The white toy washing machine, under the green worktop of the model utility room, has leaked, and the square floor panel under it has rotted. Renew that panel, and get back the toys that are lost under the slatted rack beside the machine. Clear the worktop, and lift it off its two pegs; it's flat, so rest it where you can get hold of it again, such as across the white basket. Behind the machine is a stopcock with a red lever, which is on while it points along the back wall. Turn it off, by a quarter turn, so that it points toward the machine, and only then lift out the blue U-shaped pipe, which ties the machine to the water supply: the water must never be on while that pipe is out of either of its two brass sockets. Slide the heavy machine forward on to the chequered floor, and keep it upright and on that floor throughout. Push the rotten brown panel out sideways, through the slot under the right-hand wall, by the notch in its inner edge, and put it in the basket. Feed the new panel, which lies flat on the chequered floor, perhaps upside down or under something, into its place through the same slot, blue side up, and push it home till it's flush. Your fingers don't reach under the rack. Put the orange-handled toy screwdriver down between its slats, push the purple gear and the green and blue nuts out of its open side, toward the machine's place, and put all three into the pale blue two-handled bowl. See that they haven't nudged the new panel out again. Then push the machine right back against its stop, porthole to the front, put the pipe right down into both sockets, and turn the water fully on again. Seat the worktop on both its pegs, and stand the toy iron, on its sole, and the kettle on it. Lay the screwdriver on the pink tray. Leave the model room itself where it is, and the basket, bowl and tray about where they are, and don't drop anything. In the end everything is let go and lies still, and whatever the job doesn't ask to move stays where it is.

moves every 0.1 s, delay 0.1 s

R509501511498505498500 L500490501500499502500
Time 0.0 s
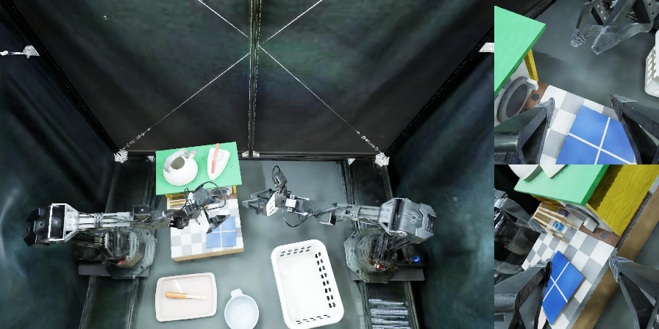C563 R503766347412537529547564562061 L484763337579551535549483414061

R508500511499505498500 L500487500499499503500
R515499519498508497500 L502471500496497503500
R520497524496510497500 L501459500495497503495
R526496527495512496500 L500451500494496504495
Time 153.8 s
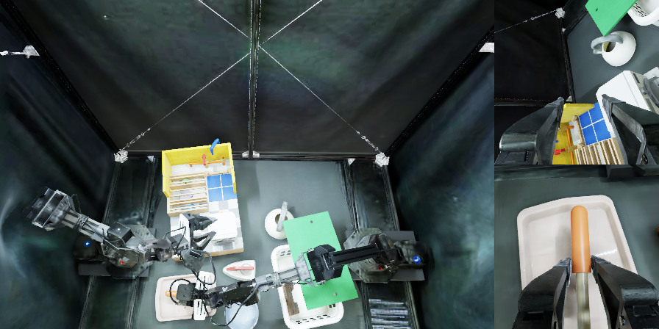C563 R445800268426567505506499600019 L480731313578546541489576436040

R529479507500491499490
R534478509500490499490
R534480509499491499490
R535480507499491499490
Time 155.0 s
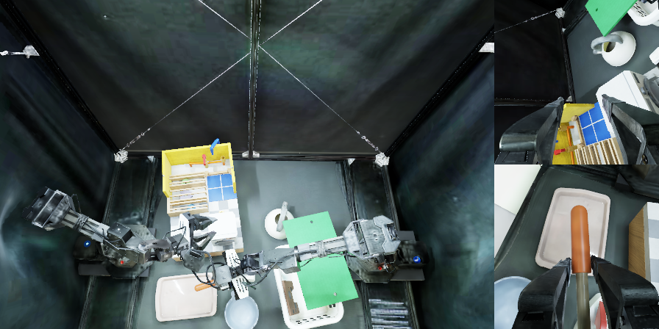C563 R476771276426563478468496595020 L480731313578546541489576436040

R531488518493495502490
R529488519493495503490
R527489521493495504490
R525490523492496505490 L501502494
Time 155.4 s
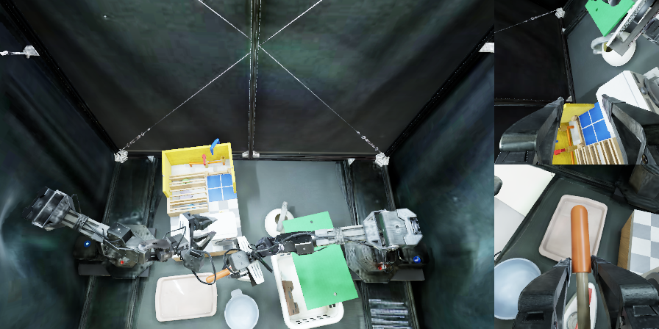C563 R485761283423556469459495591020 L480731313578546541489576436040

R524490525491497506490 L503503488
R523490525490497506490 L503504484
R520492526490497506490 L504504481
R516496523490497506490 L504503482
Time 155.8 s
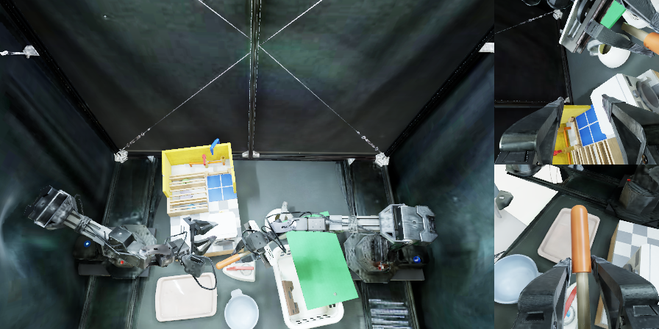C563 R492752293419544462455494589020 L481733309578547541488576436040

R513498520491498505490 L504502483
R510501515491498504490 L503502487
R507506509493499501490 L502501491
R506508507494499500490 L502501493
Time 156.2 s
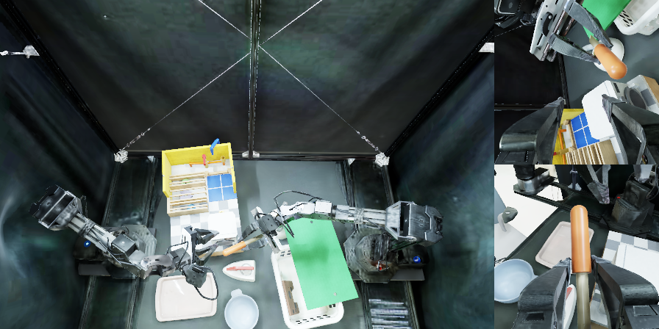C563 R496746300416534458453494588020 L482734303578547541488576436040

R505509505494498500490 L502500493
R504509507494499500490 L502500493
R504511507494499499490 L502500494
R503510505495499499490 L502499494
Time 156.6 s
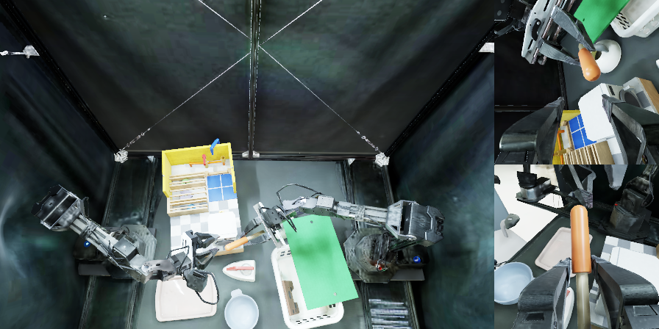C563 R498744304415528455452495588020 L482735301578547541488576436040

R503511504495499499490 L502499495
R503510505495499500490 L501500495
R502512505495499499490 L501500496
R502513502495500498490 L501499498
